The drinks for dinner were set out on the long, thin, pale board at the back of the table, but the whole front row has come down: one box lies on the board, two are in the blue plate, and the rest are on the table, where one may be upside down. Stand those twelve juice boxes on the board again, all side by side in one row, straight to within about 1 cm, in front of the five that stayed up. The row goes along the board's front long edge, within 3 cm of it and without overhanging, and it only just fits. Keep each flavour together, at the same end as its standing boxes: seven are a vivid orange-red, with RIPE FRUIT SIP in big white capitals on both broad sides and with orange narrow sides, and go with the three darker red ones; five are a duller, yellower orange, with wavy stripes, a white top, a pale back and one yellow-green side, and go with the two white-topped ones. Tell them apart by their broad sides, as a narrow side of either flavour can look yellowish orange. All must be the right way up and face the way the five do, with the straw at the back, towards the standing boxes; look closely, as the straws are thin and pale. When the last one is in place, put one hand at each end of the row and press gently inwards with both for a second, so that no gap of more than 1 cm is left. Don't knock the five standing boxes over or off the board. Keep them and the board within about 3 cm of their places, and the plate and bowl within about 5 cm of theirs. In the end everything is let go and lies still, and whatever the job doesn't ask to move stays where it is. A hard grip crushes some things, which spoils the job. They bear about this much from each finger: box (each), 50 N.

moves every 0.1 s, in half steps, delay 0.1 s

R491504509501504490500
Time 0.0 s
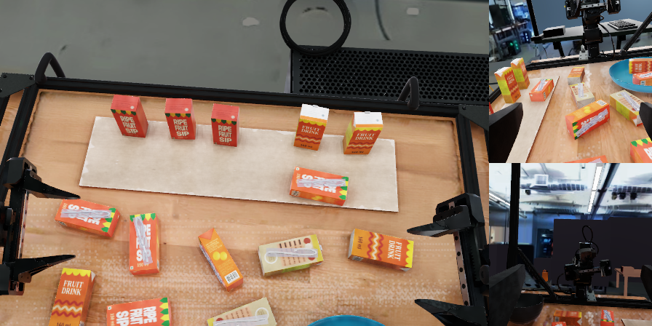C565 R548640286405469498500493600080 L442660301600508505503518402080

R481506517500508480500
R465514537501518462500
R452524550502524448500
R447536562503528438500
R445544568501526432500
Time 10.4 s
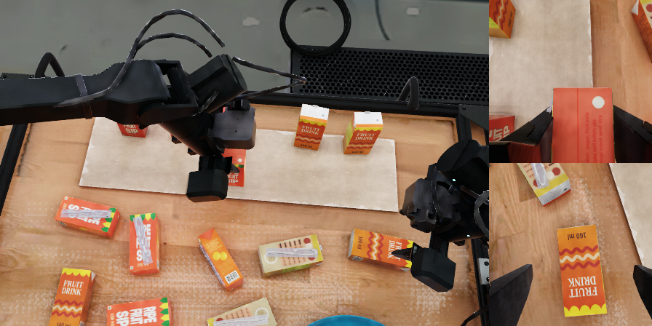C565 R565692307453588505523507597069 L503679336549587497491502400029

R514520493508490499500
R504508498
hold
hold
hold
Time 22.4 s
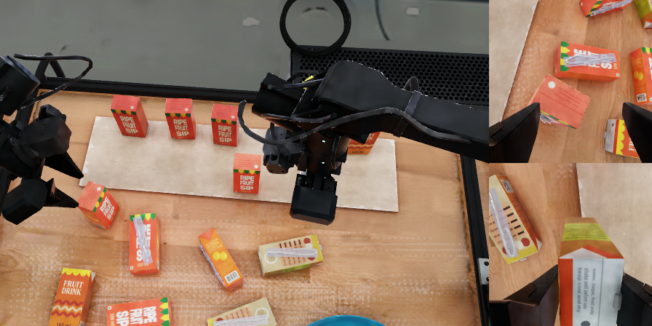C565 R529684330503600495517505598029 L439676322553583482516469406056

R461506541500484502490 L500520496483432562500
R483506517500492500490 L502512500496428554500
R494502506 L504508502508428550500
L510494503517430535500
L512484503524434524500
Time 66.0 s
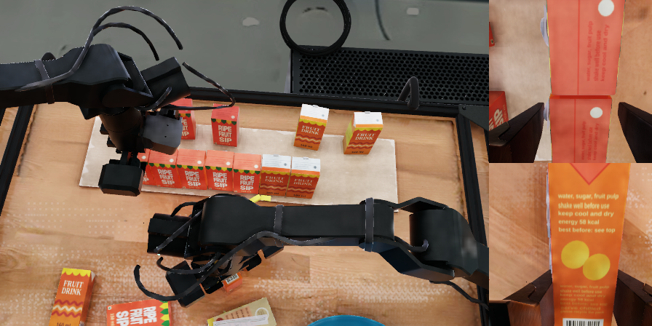C565 R498712297498600495585505553029 L461688340500600502487502401050

R500472500 L503434492498504494500
R498446500502498502490 L508422469494512476500
R496424502504494504490 L514420449489522461500
R481418513519478515490 L516414427487536441505
R466424523532462524490 L513410411489546431505
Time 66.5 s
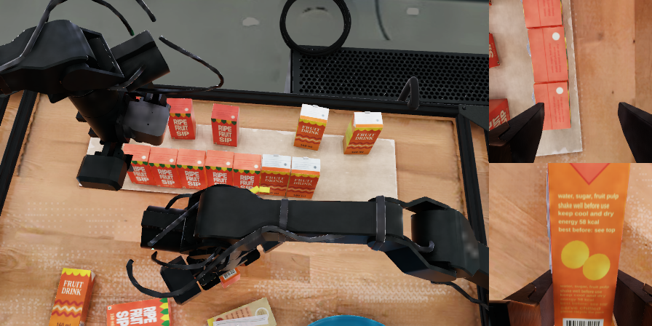C565 R497701297496600498583505556029 L462670332519598495477500403051

R450426530551448532490 L509418407493548430500
R444424532561444533490 L507428411497544436500
R456438523550456526490 L515470433499530456500
R473452516535472515490 L526504450500520472500
R489476509517490507490 L526524472499508488500
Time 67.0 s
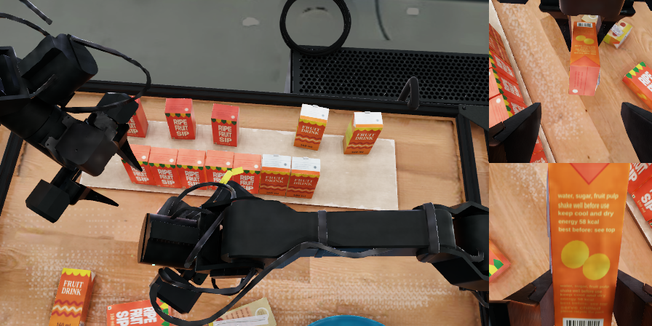C565 R483684305468591527552493585029 L464654312559577476449514415054

R498490504506498504490 L523524484
L512514495
L504504498
hold
hold
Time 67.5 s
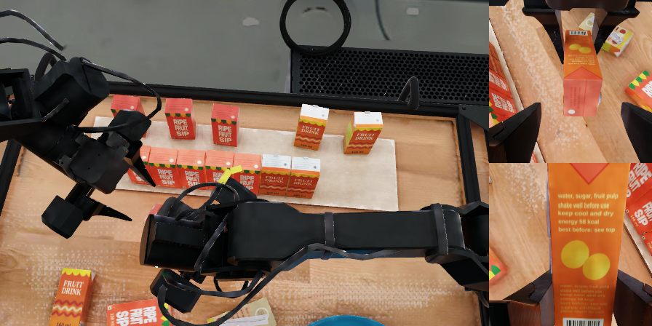C565 R482682306465588531550490586029 L468658309561575475448515416054

hold
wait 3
L506508498
R498500500 L512516493
L521530488
L529536484
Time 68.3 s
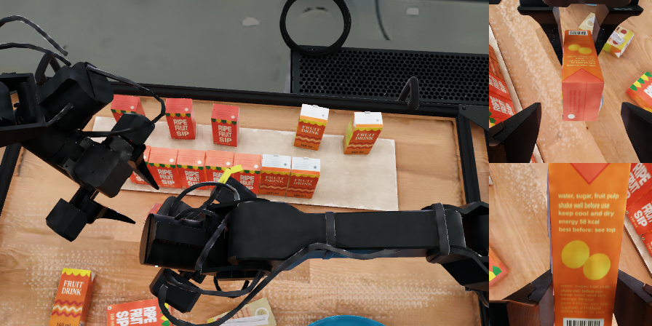C565 R482682306464588531550490586029 L469660308561575475447516416054

L529536484
L525532488
L517526493
L514518495
L506510498500500502460
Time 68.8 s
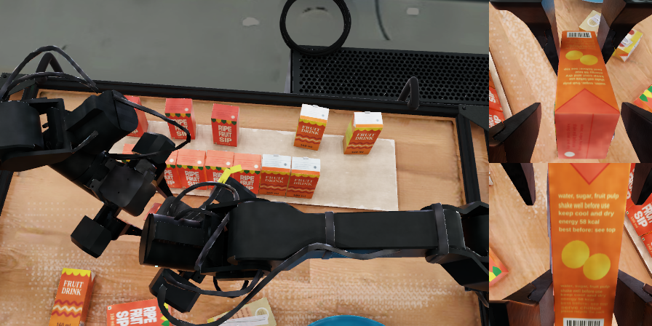C565 R482682306464588531550490586029 L475668305561575475447516416054

L502502498500502500460
L500500500500500500472
L500500500500500500485
L500502500500500500486
L500500500500500500486
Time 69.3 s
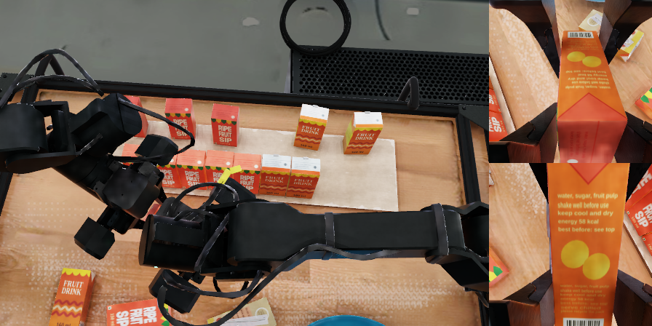C565 R482682306464588531550490586029 L476668305561575475447515417029

L500500500500500500486
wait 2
R500500500500500500526
R500498500500500500526
R502502500500500500520
R500500498
hold
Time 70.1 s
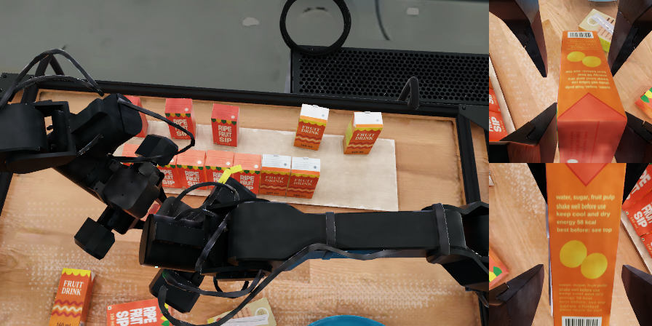C565 R482682306464588531550490586053 L476669305561575475447515417029

hold
hold
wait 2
L492496503
L485492507
R506490496 L473486516496494502490
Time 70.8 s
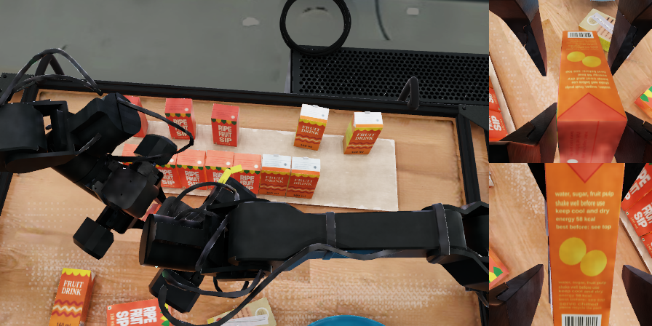C565 R482682306464588531550490586054 L475668305561575475447515416029

R509478491 L464482523492490505490
R517460481500498498500 L464488531477468514490
R520446472498496500500 L470496532465448521490
R499470462496482498500 L466500533452426528490
R474502454492468499500 L462498531448418530490
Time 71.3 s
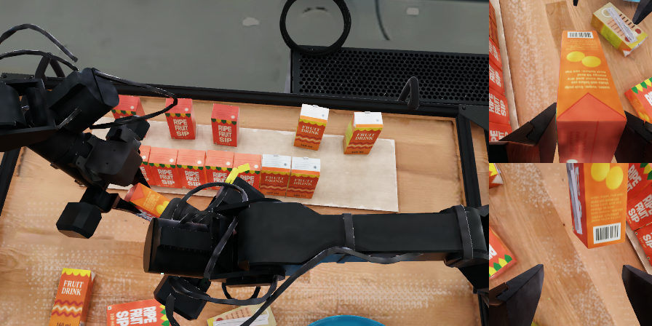C565 R484674302464588529548491587054 L467666313559578478472495404029

R448544444490450499518 L454492526446414530490
R431568437488438501518 L448488522448412528490
R427578435490434505511 L445486516448412526490
R431574435493434509500 L443490514450412526490
R452554450495450508500 L443490512450410524490
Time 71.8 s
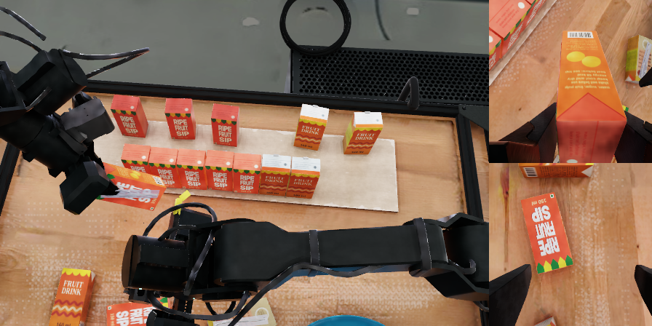C565 R469687287455590501504501600071 L454665321552584485550457425029

R469536464496464506500 L442488508452408522490
R487516483498484504500 L442490504452408522490
R496506494 L440492505454408522490
L440492501455406519490
L440492499457406517490
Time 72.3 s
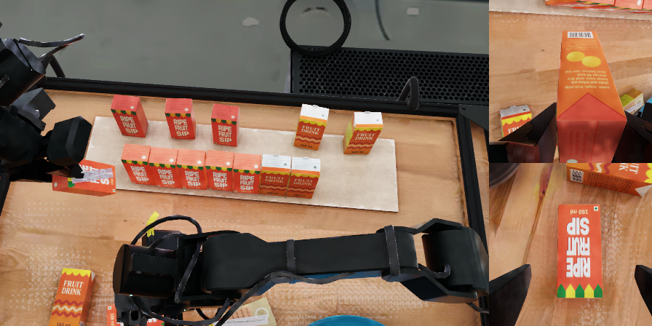C565 R463694280453588489483503598071 L436664323544589490590456504029

L454500505457406517490
L469506516459408517490
L505528546463412515490
L535546570467414513490
L550564582471420510490
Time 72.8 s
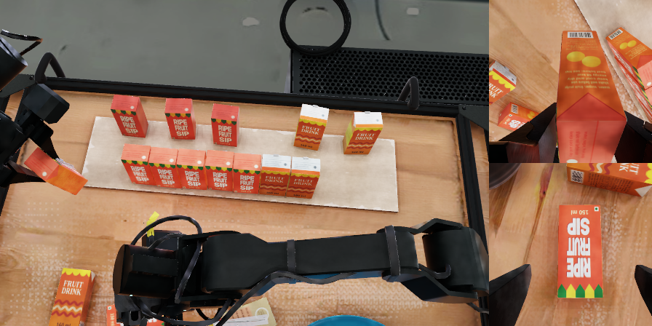C565 R463694280453587489483503598071 L428668327537592492558483580029

L551572584473424508490
L535560564481444508490
L521542543486462505490
L509520519494484502490
L502506506
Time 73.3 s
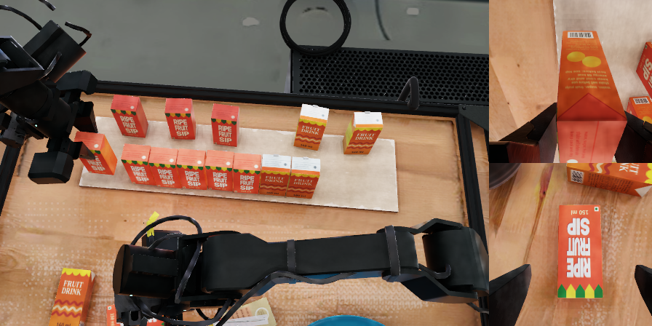C565 R463694280453587489483503598071 L437681340534594494513501599029

hold
hold
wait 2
R500512500 L504510500
R502530500 L512520499
R502554500 L518536497
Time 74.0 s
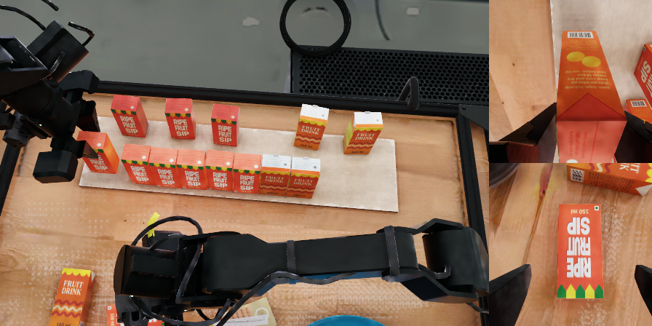C565 R463696280453587489483503598071 L438683340534594495512501599029

R502570500 L522544498500498498490
R492568499 L518536499
R484558497 L514524497
R482538497 L510512497
R486524499 L506510498
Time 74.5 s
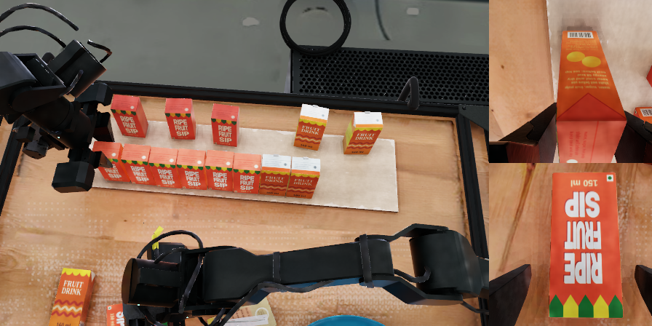C565 R462710280453588489483503598071 L442690340535594495511501599029

R492512499500500498460 L502504500498500500523
R498504498500500498460 L500502500500500500523
R500500498500500500470 L500500500500500500517
R500500500500500500483
R500500500500500500483
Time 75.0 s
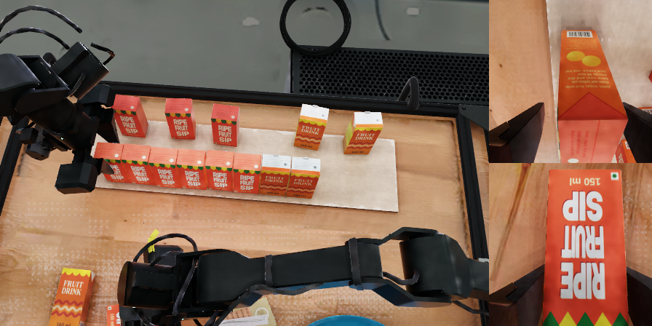C565 R460713280453588489483503598046 L442691340535594495511501599050

R500498500500500500483
hold
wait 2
L496490500
L492480501
R500488500 L486460501
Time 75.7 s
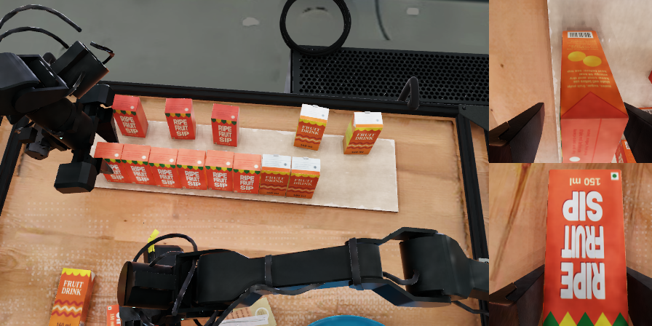C565 R460713280453588489483503598046 L442690340534594495511502599050

R500474500 L482446501
R500448504502498500490 L482454501
R500428506506498502490 L486468499
R504438526528486500490 L494484500
R505458546550476496490 L498492500
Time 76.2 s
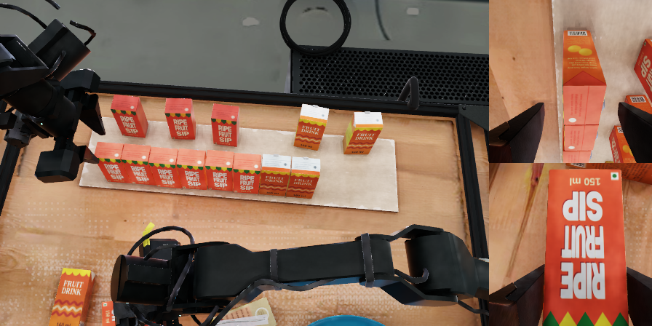C565 R460703281454588491481500598046 L438680340535594495511502599050

R511476569573462486490
R514484583585454481490
R521480589590452471490
R522472585590454465490
R526458580585456457490
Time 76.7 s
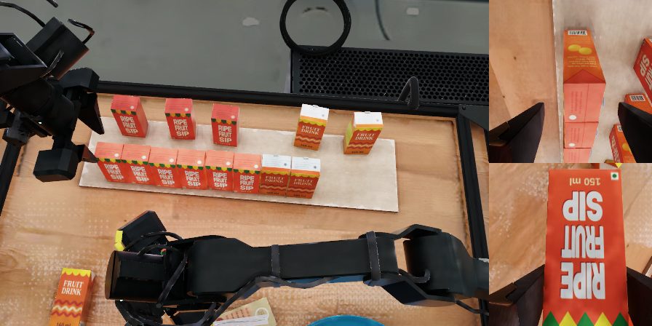C565 R463695299463587533442451566046 L438680340535594495511502599050

R528454578585456451490
R529458570580460442490
R533468568575466434490
R530488556565472429490
R528510548559476427490
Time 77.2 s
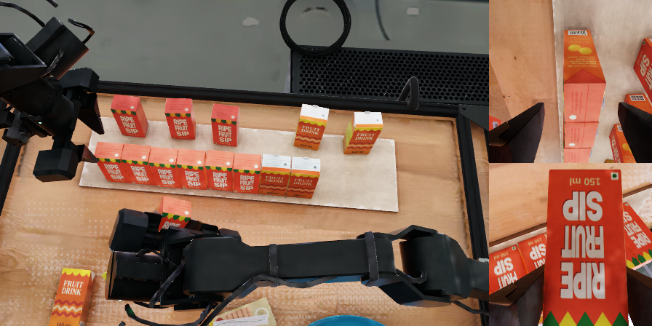C565 R469686317479564574406466503046 L438680340535594495511502599050

R520514531542482443490
R513514519527488460490
R505504508511496483490
R502500504504500496490
hold
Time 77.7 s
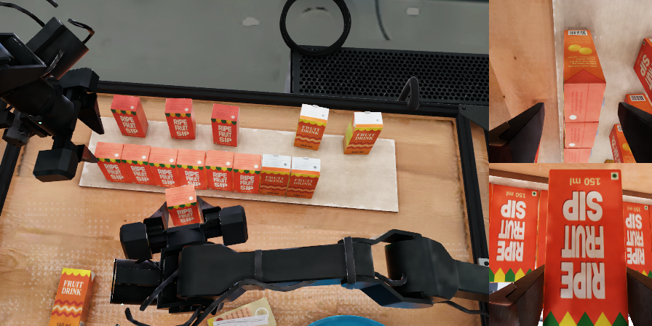C565 R473690323490548587401504486046 L438680340535594495511502599050

hold
hold
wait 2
R498512498
R498524500
R498536500500500498490 L506498500504514502505
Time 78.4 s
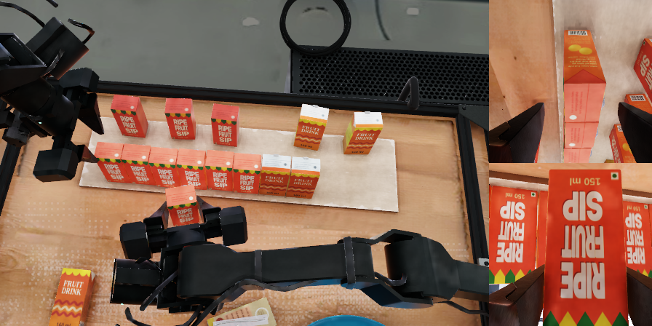C565 R473690323490548587401503486046 L438680340535594495511502599050

R498542500 L512496497508526501505
R500532500 L526492494518552505500
R500520500 L535488491525572506500
R500506500502500500528 L541484489529588508500
R500502500502500500528 L543484487529592508500
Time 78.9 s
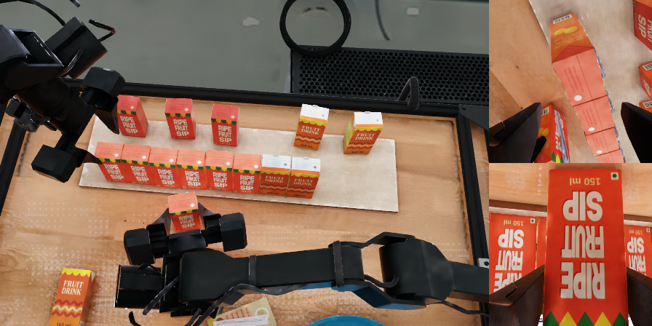C565 R473697323490548587401504486049 L444678340529595493550491586054

R500502500500500500522 L545482483529592506500
R500504500498500498505 L545482481528592504500
R501492492500500500500 L543484479526592504500
R503484488500500502500 L542486477525594506500
R506464473501500508500 L542486475525594506500
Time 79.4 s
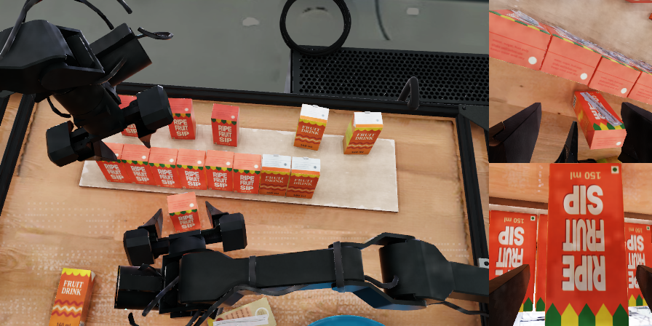C565 R473696322490547588401504486073 L457673338520598494596481519054

R507448465499500510500 L542486473524594504500
R518454446483498515500 L540488469522594504500
R529466436465496521500 L540490467523594506500
R552488420446498522483 L539502465521594508500
R569502406432498523483 L539510465517594511500
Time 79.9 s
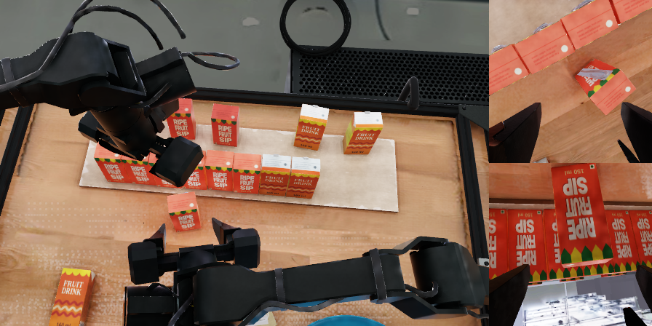C565 R478686310483559579401489487070 L471669330513599498578489438054

R583510399429500519490 L535526465513590515500
R589512401431502515500 L533534465511586517500
R595510404434502509500 L524532474507564515500
R599512406436504507500 L517522481505544510500
R601512410440506501500 L508510493502518504500
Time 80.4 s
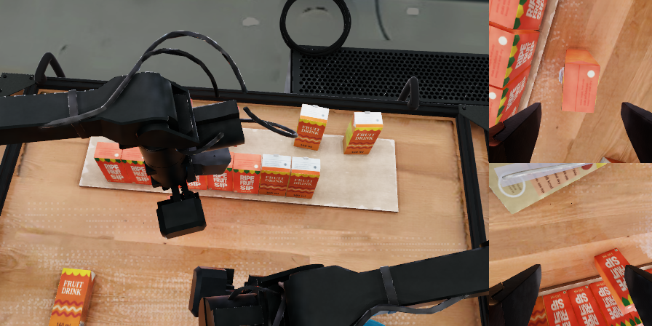C565 R499687285474590536404472503057 L480676320501600501520501402054

R604514414442506498500 L504502498500506502500
R606512418443506494500
R610512419443506492500
R612512423445506490500
R615512427447506488500
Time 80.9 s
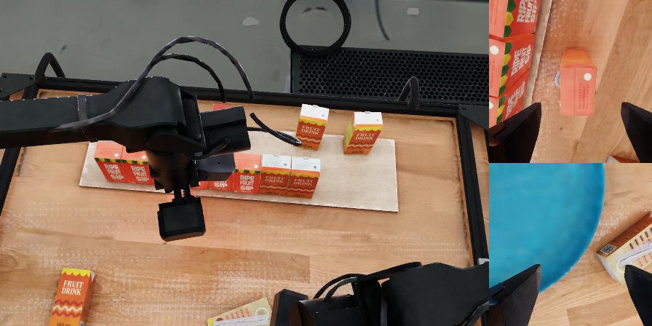C565 R526689263478597491404480522057 L481676320499600502515502401054

R611512433449504484500
R608514438451504484500
R581510456465504487500
R556506472477502490500
R525502486490500495500
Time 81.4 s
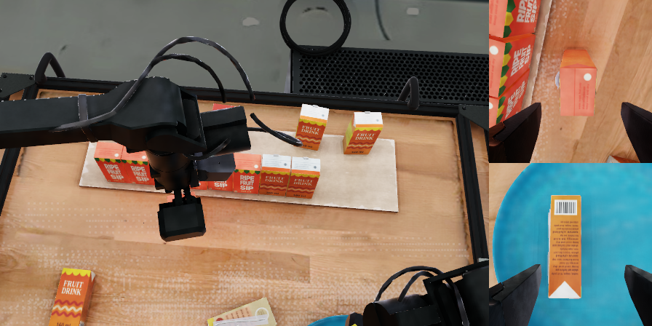C565 R551691248487589456405502531057 L481677320499600502515502401054

R508502495
hold
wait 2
R500514502 L500512500
R500528502 L500524500
R502554502 L500540502
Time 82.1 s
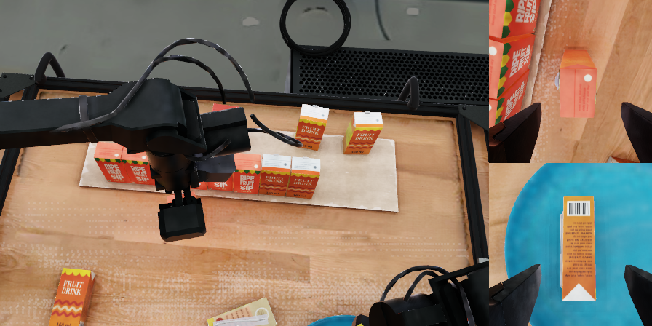C565 R553693247488588454405504531057 L481678320499600502515502401054

R502568502 L500550502502502500500
R500566494 L502552502
R495556484 L502546500
R495540482 L500534500
R497528486 L500524502
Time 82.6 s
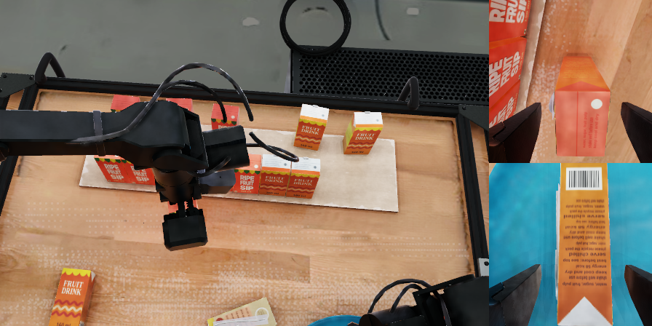C565 R553707246488588454405503531057 L481689320499600502515502401054

R500512494500502498460 L500512502500500500460
R502504498500500498460 L500504500500500500460
R502500500500500500469 L500500500500500500472
R500500500500500500484 L500500500500500500485
R500502500500500500485 L500500500500500500485
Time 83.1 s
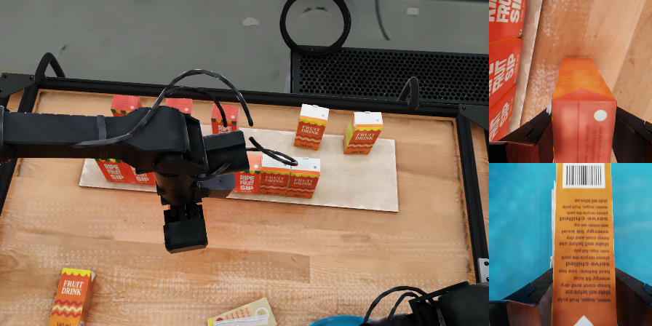C565 R553710245488588454405504532029 L481691319499600502514502401029

R500502500500500500485 L500500500500500500486
R502500500
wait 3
R500488500 L500486500
R498476500 L500472500
R496448500498502500490 L490444503
R498430500 L482420505500502498490
R491430509491522493490 L455404509500504496490
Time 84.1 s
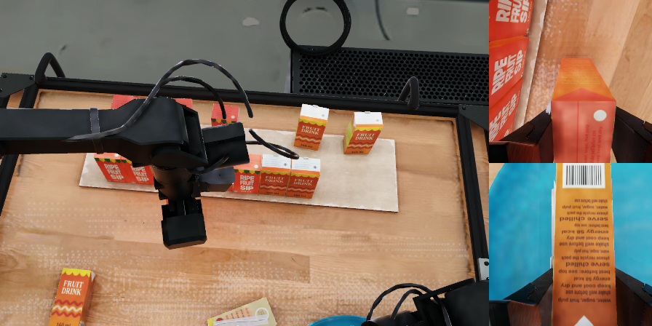C565 R552703245488588454405504532029 L480684320499600502514502401029

R483440519485540487490 L433402513502504494490
R473456534474564478490 L411408515502504494490
R465468541468578474490 L399416514502506496490
R465478547464584469490 L387442521502510500490
R468484549461584467490 L382464529502514500490
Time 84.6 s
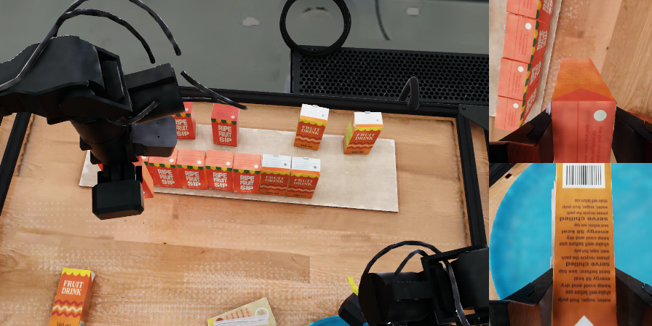C565 R547693253478582447434528570029 L461661324503600503510503401029

R472492552461582463490 L374498536500516504490
R474498554459580461490 L372516536500518506490
R478500556457578459490 L398540536500518506490
R478500558455578461490 L427554540500516504490
R480500560453578461490 L472574550498514502490
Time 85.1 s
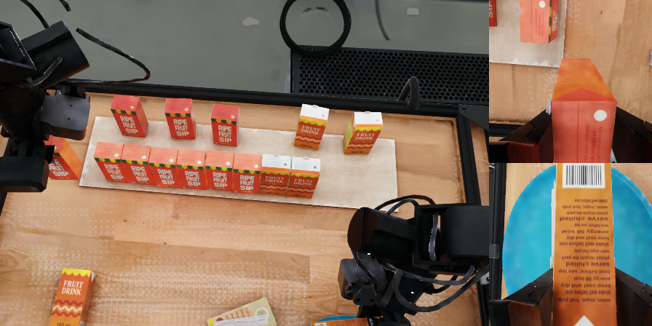C565 R542692267463573442507564577029 L432664332500600502496502400029

R484500559451576462490 L503586562500512500490
R489500561449576464490 L514570549500508500490
R491498565449576466490 L511550533
R495498565445574466490 L505522516
R497498566443574466490 L500508504
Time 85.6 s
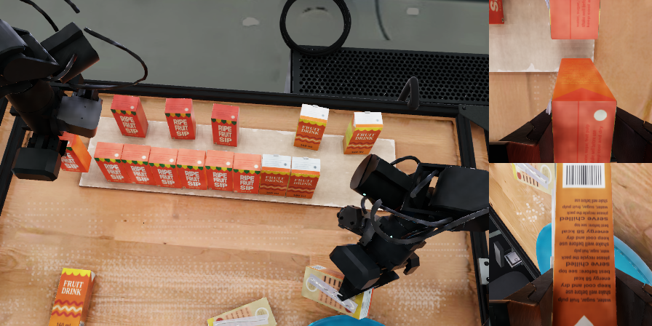C565 R541693281446564445566572519029 L432680342499600501489501401029

R499498568441572468490
R503496568440572471490
R507496570438570475490
R509496569436570475490
R513494567436566479490
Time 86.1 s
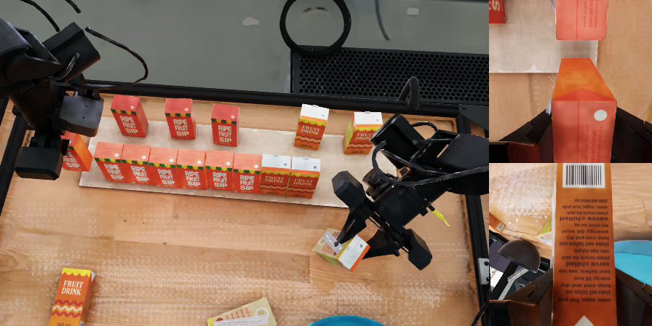C565 R541691295429554455569541441029 L432681343499600501489501401029

R517492565438562483490
R514492549453546488490
R511494533467532492490
R505496516486514497490
R500498506
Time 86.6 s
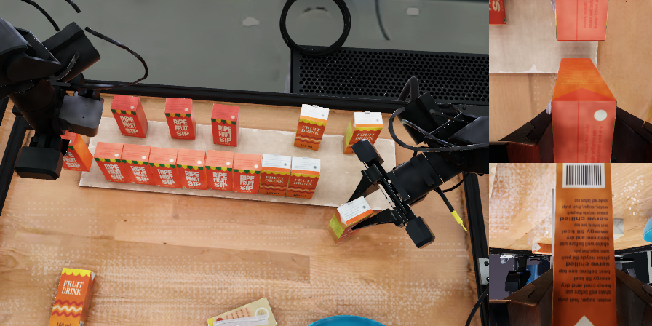C565 R543689307419548467540503408029 L432681343499600501489501401029

hold
hold
hold
hold
R500512500 L504510500
R500526500 L512520497
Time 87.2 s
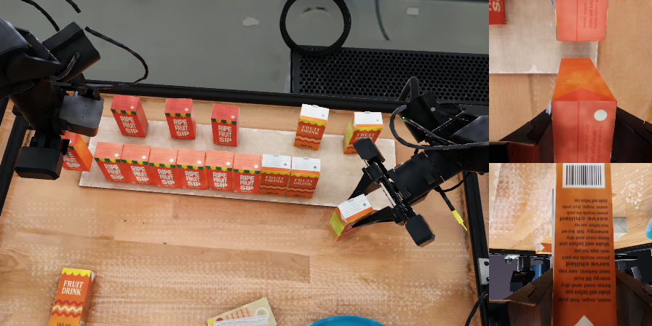C565 R543689307419548467539502408029 L432681343499600501489501401029

R502536496502500502490 L518534497500502500490
R500540498 L524540496
R500528500 L520532496
R500516500 L514522497
R500506500500500500530 L508512499
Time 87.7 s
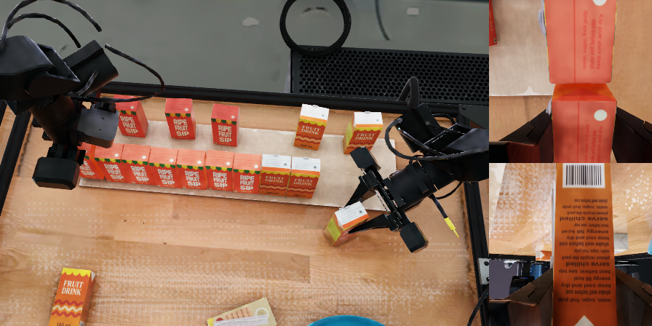C565 R543696307418548468539504408029 L436688342500600502488502401029

R500502498500500500530 L506510498
R500500498500500500523 L502504498500500502523
R500502498500500500505 L500502500500500502523
R502502500 L500500500500500500518
hold
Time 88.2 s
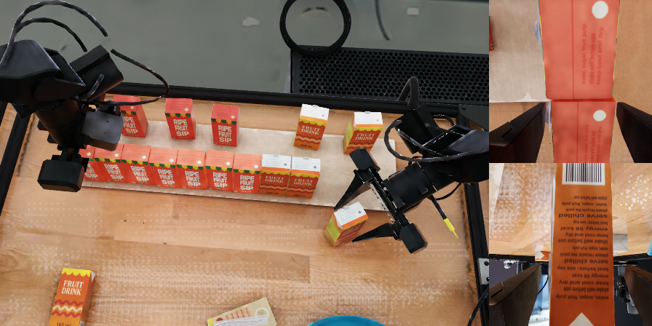C565 R543697307418547468539504408058 L438689342499600502487501401049

hold
hold
hold
R504490502
R510480505
R521460512500500498500 L500490500
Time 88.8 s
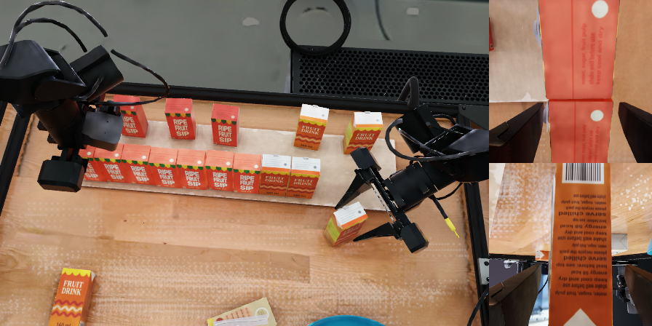C565 R543696307418547468539504408058 L438689342499600502487501401051

R529446514502500494500 L500478500
R523450510508498477500 L506456500
R514464503511496459500 L512442499502498500500
R506470504520498446500 L544448493504492498500
R504470506528502442500 L573462488506488496500
